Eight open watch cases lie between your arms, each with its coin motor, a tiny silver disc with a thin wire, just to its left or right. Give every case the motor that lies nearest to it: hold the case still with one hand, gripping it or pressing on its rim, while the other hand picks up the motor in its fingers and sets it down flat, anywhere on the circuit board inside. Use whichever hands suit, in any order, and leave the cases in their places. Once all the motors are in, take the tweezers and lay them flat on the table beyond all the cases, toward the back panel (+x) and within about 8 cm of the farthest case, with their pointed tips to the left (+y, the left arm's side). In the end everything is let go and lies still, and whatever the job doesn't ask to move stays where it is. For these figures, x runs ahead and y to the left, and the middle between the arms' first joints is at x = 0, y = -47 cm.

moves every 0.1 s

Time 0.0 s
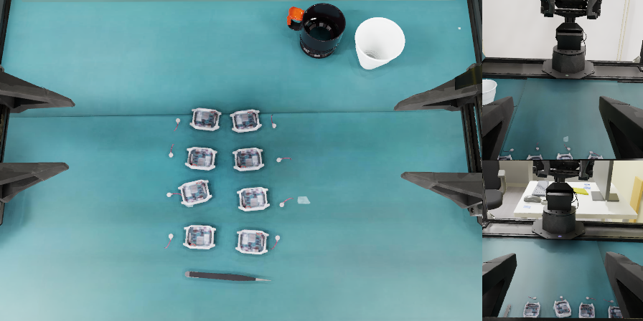C574 R541619290400497500500497600065 L456620292600498503503496400066

R495507498500499499460 L501507498500501504460
R490514497500499497460 L503514497500501507460
R475532493500498493460 L507532492500503516464
R463548489500496490467 L510549487500505525484
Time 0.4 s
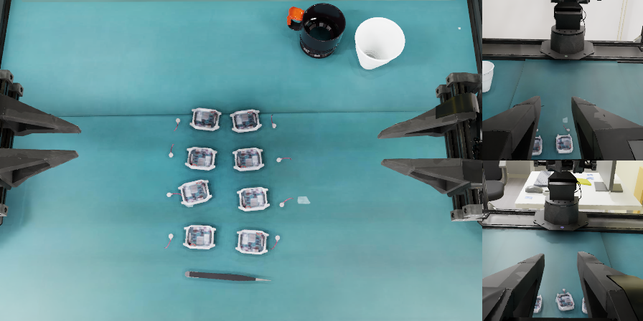C574 R535626289400502498498497600013 L456628291599512502502497400020

R457557486500496489479 L512557484501506529494
R457557486499496489495 L513556483502506529500
R456553485499496490500 L514554484503506529500
R454551487500497490500 L514552484503506529500
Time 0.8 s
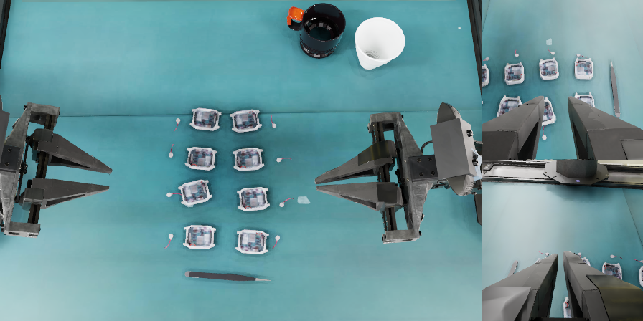C574 R521649284402519494494498600000 L460650285588547496496499400017

R453550486500497491500 L513552484504506529500
R454550486500497491500 L513552484504506528500
R454550486500497491500 L513552484504506528500
R453550486500497490500 L514552483504505528500
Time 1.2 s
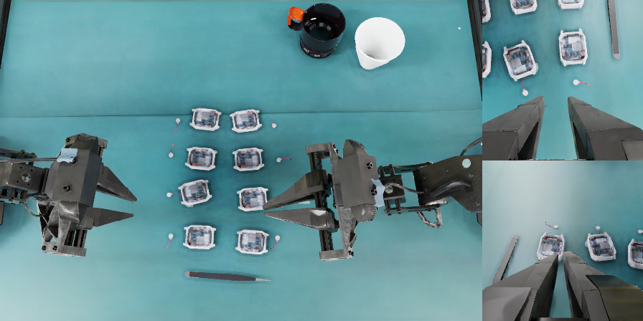C574 R506669280406534492491498600000 L463671281564577493489501401017

R457544486500498492500 L513546484504504525500
R461539487500498493500 L512541486503504522500
R471526489500498495500 L510527490502503515500
R479514493 L509516493501502509500
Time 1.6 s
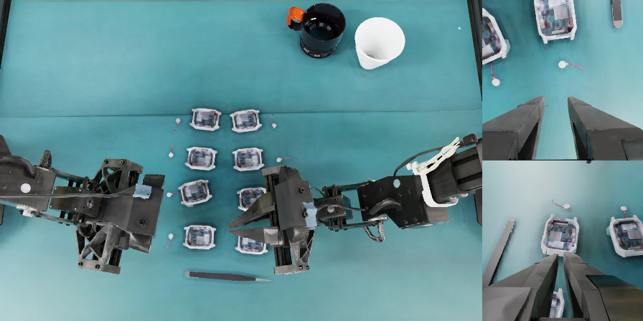C574 R495685277411544490489499599000 L465686277541591494484501401017

R488502496 L507504495501501504500
R492493497 L506498496
R495489497 L505494497
R495489497 L505494497
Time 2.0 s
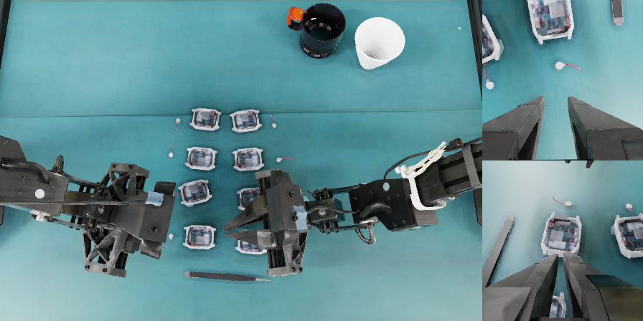C574 R493687276411545490488499599000 L465688277537593495483502401017

R495489497 L505493498
R496489498 L505493497
R497489498 L504494498
R497490499 L503495499
